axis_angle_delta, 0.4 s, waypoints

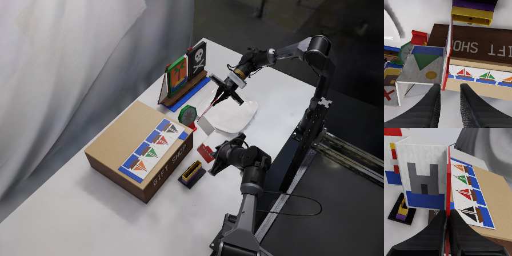R 317 -30 237, 14 94 -32, 93 -1 38, 3. L 175 169 262, 65 -21 -73, 7 98 -21, 20. Camera -109 693 1158, 36 -49 -79, -81 -59 0

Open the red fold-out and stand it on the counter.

right position: 4.7 2.3 2.2; rotation: 0.37 0.21 -0.91 9.5; gripper: 0.0
left position: 0.7 0.9 0.1; rotation: -0.60 0.21 0.77 18.7; gripper: 2.0
